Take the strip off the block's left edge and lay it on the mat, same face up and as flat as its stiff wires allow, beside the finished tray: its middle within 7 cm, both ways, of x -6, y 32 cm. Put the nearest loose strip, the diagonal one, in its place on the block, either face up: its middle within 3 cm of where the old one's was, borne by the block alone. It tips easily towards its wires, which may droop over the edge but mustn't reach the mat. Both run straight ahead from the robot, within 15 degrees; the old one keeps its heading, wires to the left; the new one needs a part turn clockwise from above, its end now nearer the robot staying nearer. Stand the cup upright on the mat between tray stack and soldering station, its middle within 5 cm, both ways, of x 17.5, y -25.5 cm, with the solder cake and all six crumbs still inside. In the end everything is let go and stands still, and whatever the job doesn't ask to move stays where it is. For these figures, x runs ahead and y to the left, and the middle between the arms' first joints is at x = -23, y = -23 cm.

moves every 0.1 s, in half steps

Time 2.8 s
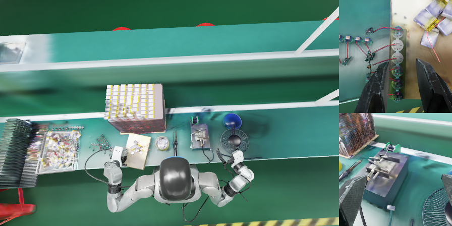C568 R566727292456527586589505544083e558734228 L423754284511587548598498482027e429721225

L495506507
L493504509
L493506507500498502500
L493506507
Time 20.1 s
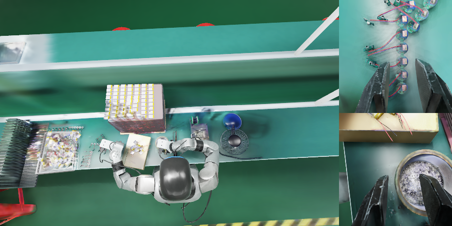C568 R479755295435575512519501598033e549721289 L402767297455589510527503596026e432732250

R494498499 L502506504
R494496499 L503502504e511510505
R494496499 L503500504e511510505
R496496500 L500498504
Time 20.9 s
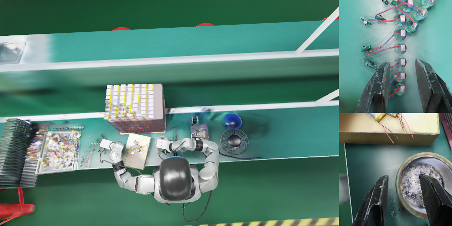C568 R479754295434575512518501598033e549721289 L403767298456589511527501596026e433733250

hold
R498506498 L498504500502498500500
R496512498 L494508499
R494516497 L492510497
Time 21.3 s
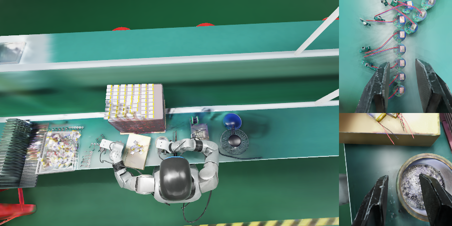C568 R478755295434574512518500598033e549721289 L402768298455589512527501596026e434733250

R497518496 L491510495
R498514496 L493506495
R498512498 L494506497e507506507
R498512498 L494506497e509508509
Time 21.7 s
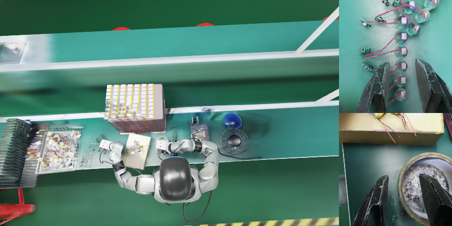C568 R477757294434574512518500598033e548722288 L401769298455589512526500597026e434734251

R498514498 L494506497
R498514498 L494506497
R498514498 L498508500
R498512498 L500506500
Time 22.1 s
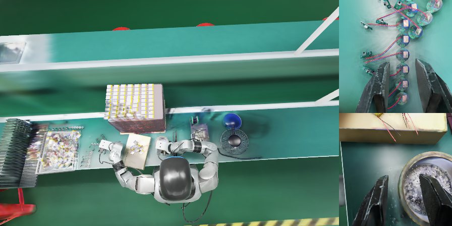C568 R477759294434574512518500598033e548723288 L400769297455589511526501597026e435734251

R500512498 L500506500
R500512498 L500508500
R500514498 L500508500
R500514498 L500508500e507506509
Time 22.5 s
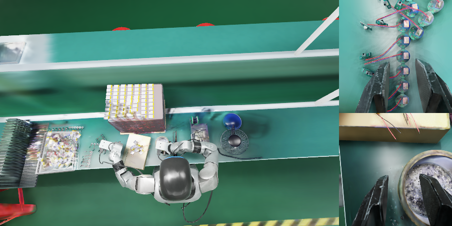C568 R477760294434574512518500598033e548723287 L400770297455589511526501597026e435734251

R498514498 L500508500e509506509
R498510498 L498506500
R500510498 L496504498
R502510498 L500504500
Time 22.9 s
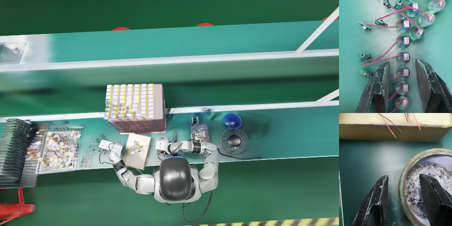C568 R477762294434574512518500598033e548723287 L400771298455589511526501597026e436735252

R500508498500500500468 L500504500500500498495
R502504498500500498468 L502504500500500498495
R502504498498500498483 L502502500500500498492
R502502498498500500491 L500502500498500500492
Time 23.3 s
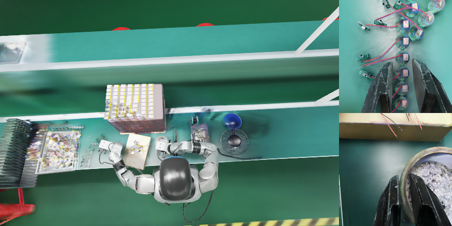C568 R476762294434574512518500598010e548724287 L400771298455589512526500597017e436735252

R502502498498500500491 L502502500498500500492
R502502498500500500491 L500502498498500500494
L500502498500500500495
L500502498500500500495
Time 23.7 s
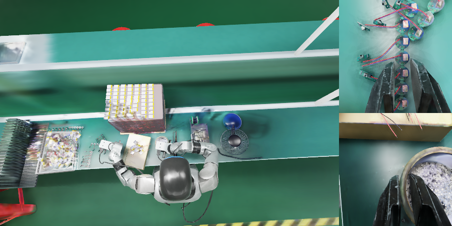C568 R476762294434574512518500598010e548724287 L400771298455589512526500597014e436735253

L500502498500500500506
hold
hold
hold
R500490498 L507496493498502500500
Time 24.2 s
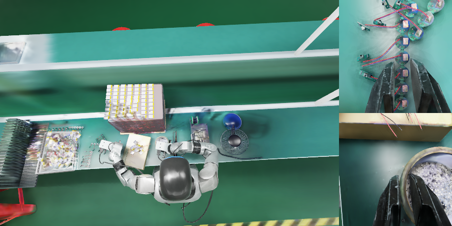C568 R477762294434574512518500598010e548724287 L400771298455589512526500597014e436735252

R500478498 L512490485
R500472498 L514488486500504498500
R500464504 L510480497504510498500
R501458510504504502491 L504474502504514500500
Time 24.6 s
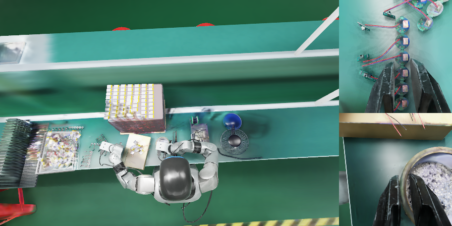C568 R478759292436576510518501598010e548723287 L402770294456589511529502596014e436736249

R505456509 L501468506504516500500
R507460511 L501470506504516500500
R513468512503504504491 L501474506504518498500
R520478517503506504491 L501476506504518498500
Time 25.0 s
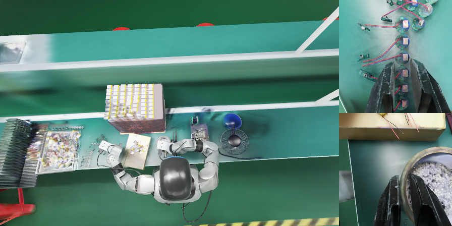C568 R480755293436576511519502598010e549722288 L402767294457589515537502593014e434734248

R526484519503508504491 L501476506504520500500e494494501
R524484517503506504491 L501476506504520500500e494494499
R518484514503504504491 L499478506504518500500
R516484514503504504491 L499478506504516498500
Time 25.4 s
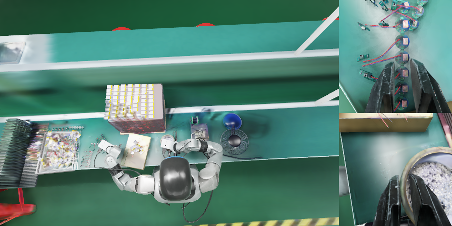C568 R486754295437576514523500597010e555720286 L402763294459589520549502587014e432732247

R520486517502506504491 L499480506504518498500
R524486519502508504491 L499482506504518498500
R524486521503508504491 L501482506504520498500
R518486518503506504491 L501484506504516498500
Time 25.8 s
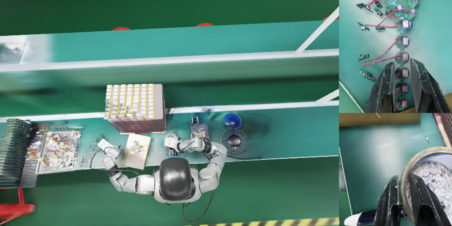C568 R491754297437576516526501597010e559719285 L402761294462589525558502581014e430730247

R517486522503506504491 L501482506504516498500
R517486530505506505491 L502482504504518498500
R518488534505508505491 L500482504504520498500
R518488536505508505491 L500482500502520500500
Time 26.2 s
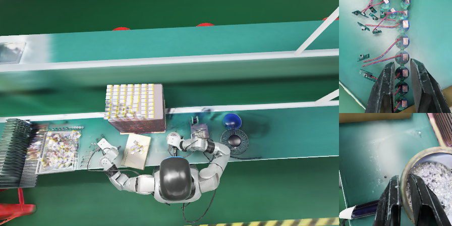C568 R495754299437576517529502596010e563717283 L402759295466589530567501574014e430730247

R516490534503508504491 L502482504502516498500
R511490540506508503491 L506484503502516498500
R507490541506508503491 L510484503502518498500
R508488547506508503491 L512486501502520498500
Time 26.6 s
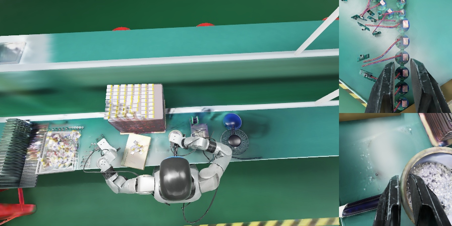C568 R497754302438576519531502595010e565716283 L402758294468589532573501568014e427727245

R510488550506508503491 L513482506504520498500
R509488545506508503491 L511484505504516498500e484468480
R505490545506506503491 L514486504504516498500e485470478
R500488546506506503491 L517488506504518498500
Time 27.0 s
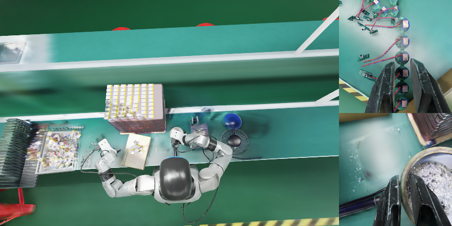C568 R499754308438576520535503594010e565715284 L404757293473590535581501559014e425721240

R500488552508506503491 L521490507506520497500
R498488550506506503491 L516490500504520500500
R496488546506506503491 L508490497504514502500e492478479
R496488546506506503491e485502510 L510490497504514500500e491472477
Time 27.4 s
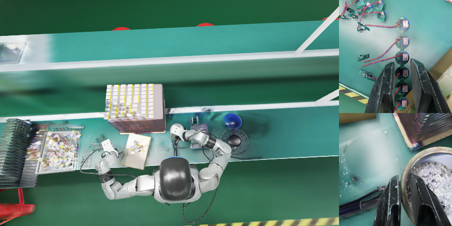C568 R499755314439576522537503593010e563714285 L408757291479590538587500548014e424720238

R496488546508506503491e485502510 L512488501506516501500
R496484552508506503491 L517488506508518499500
R500486552508506501491 L514488502506518503500
R494484548508506503491 L510490499504514502500e494474481
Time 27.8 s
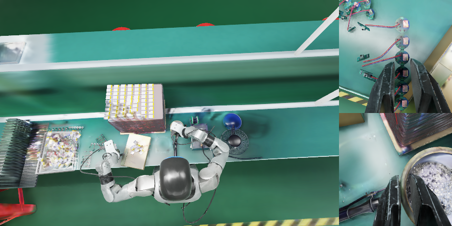C568 R499755320440576524539503592010e561714287 L411757291484590541592499538014e424718235

R496486546506506503491 L510490497504516502500e492468479
R496486548506506503491 L512488501506516501500
R496484550508504503491 L517488506508518499500
R496484550508504503491 L514486504506518503500
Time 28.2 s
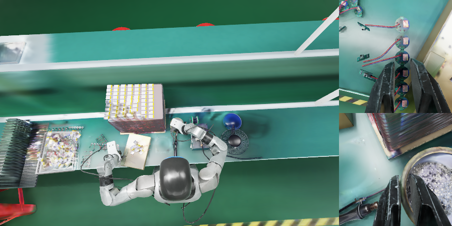C568 R499756325440576525541503591010e558714289 L415757289489590543596498527014e423714232

R497484542508504503491 L508490501504514502500e498478486
R497488540508504503491 L510490497504516502500e496472481
R495490540508504501491 L514488500506520501500
R495488542508504501491 L518486504508524501500
